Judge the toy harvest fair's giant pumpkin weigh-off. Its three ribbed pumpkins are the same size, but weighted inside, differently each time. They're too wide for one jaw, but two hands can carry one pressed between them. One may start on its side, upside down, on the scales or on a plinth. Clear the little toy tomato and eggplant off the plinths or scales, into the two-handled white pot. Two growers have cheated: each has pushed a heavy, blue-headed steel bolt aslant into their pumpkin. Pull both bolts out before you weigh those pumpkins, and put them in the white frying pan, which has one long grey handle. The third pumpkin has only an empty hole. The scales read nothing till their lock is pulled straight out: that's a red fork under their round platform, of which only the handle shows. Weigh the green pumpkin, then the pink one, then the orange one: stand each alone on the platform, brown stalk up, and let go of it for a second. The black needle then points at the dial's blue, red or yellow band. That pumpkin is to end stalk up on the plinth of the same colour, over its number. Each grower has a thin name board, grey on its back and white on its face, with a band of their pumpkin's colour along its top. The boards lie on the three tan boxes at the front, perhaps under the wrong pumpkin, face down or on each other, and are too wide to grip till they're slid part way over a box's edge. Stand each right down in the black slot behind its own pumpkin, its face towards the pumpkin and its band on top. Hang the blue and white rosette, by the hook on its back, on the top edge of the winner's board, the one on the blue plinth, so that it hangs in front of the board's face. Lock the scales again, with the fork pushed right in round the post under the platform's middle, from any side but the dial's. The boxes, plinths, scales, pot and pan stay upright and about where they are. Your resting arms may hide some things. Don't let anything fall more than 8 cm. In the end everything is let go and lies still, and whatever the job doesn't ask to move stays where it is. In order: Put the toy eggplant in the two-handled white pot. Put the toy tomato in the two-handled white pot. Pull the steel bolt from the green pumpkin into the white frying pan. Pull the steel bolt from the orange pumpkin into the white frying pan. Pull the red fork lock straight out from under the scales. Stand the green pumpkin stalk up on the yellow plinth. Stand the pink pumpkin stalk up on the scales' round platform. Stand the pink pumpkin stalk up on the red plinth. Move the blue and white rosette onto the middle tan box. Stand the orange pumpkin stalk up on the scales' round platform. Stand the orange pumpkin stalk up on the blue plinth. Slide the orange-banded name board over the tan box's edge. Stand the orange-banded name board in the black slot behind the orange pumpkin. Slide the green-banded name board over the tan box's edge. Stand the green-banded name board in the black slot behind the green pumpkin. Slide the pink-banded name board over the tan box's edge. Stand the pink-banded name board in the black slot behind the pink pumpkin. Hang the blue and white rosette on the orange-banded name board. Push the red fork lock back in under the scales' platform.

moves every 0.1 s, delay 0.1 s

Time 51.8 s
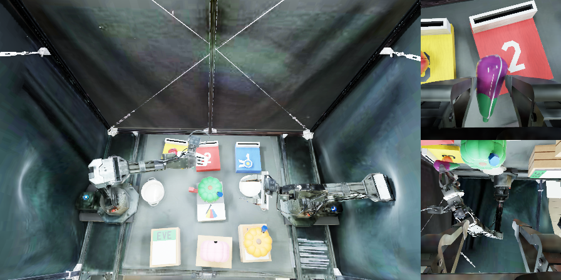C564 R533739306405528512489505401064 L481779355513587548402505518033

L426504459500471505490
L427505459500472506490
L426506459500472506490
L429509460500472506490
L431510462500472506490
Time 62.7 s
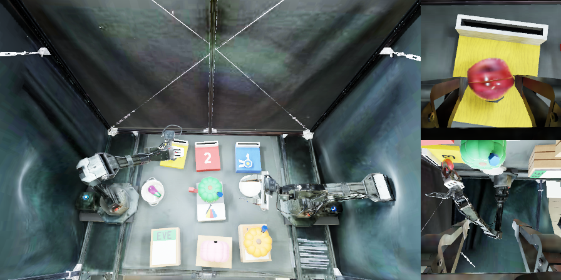C564 R533739306405528512489505401064 L449793373499587549400498502056

L498482499
L498491499
L498499499
L498505499
L498506499
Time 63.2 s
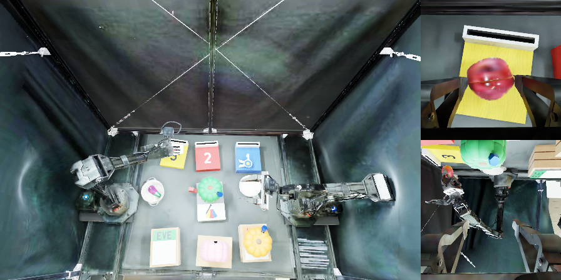C564 R533739306405528512489505401064 L449786373499587549400499501056

L498506499
L498506499
L498506499
L498505499
L498505499
L498506499
L498506499
L498506499
L498506499
L498506499
L498506499
L499505499
L499504499
L499503500
L500502500
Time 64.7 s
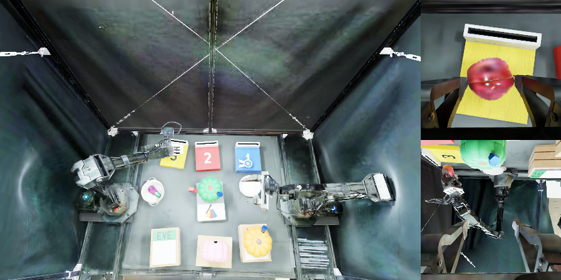C564 R533739306405528512489505401064 L448787373498587548400497501056

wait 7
L496491487495504501490
L492483475490508502490
L484477457485510503490
L479478445482511503490
L474485435480512504490
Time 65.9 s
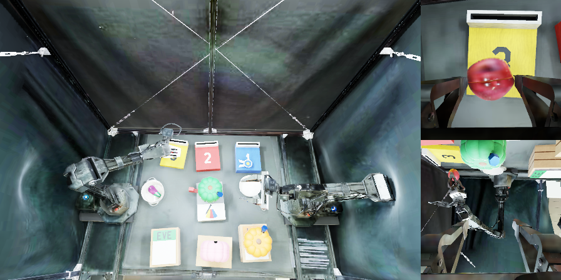C564 R533739306405528512489505401064 L445782364498593537401493512056

L473491430480513504490
L472496429480513504490
L472499430480513504490
L473503435481512505490
L474505438481512505490
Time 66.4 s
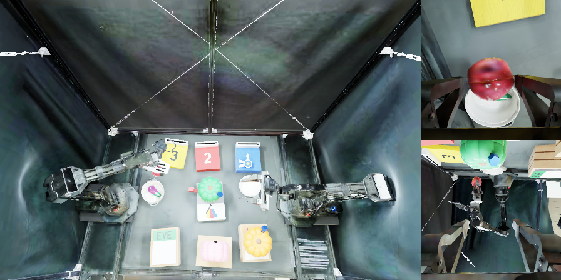C564 R533739306405528512489505401064 L433777336498599510406494534056

L477512447483511505490
L480517455484510505490
L486526468487507504490
L489532477490506503490
L493536486494503503490
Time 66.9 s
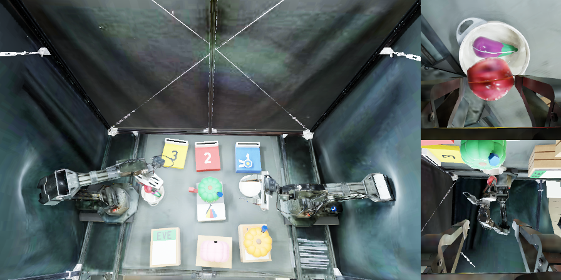C564 R533739306405528512489505401064 L426783317493599489413499550056

L495536491496501502490
L496530494498500502490
L497524495
L497515495
L497509496
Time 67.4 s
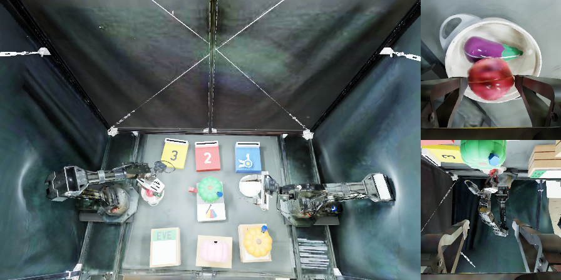C564 R533739306405528512489505401064 L425794316492599487414500551056

L496506496
L497505496
L497505496
L497505496
L496506496
L496505496
L496505496
L496506496
L496505496
L496505496
L496505496
L496505496
R496507503493506493500 L496505496498500502514
R491514507485513486500 L496505496498500502510
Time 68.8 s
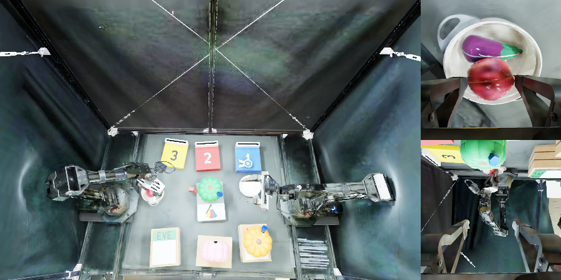C564 R533739307405529513488504401064 L425795316492599487414500551056

R487521508478518479494 L496504496499500502508
R485521506474520476494 L497503496
R485520506472521474492 L496494496
R486518506471521474495 L497485497
R487516507470519475494 L499473498
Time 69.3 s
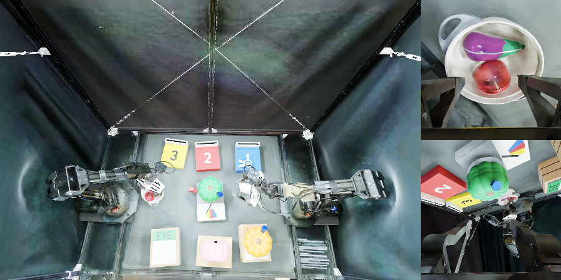C564 R528748311426564521457480412056 L425794315491599486415499552064

R488513507468518476500 L501467499
R488511506466516478495 L501468499
R487510505464514480500 L501471499
R487508504462510483500 L501482499
R487506504461508485500 L501492499
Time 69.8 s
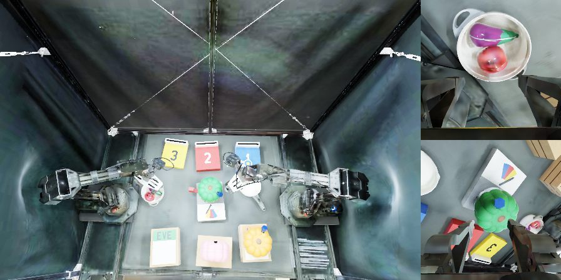C564 R523757314459591495427464442049 L424781316490599486415499553064

R487505503460506488500
R487503503459504491500
R488500502462502495500
R489498502465502497500
R492497500478500500500
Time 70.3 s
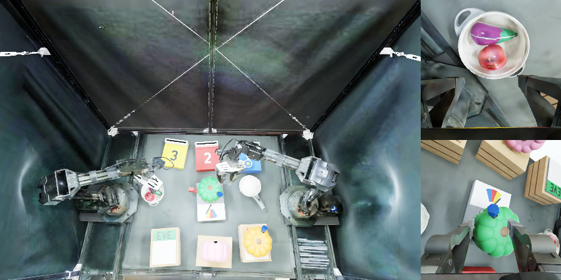C564 R517762317473579445415454476049 L425780315490599486415499552064

R495498498490499501500
R497498497497499501500
R498499496498498501500
R498499497498498501500
R499500497499498501500
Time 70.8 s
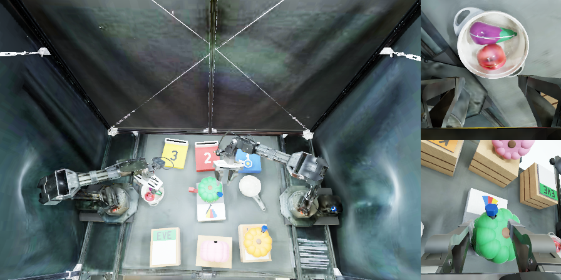C564 R516765317475571434412454484049 L425780315490598486415499552064

R499496497
R499493497
R499492497
R499492497
R499492497
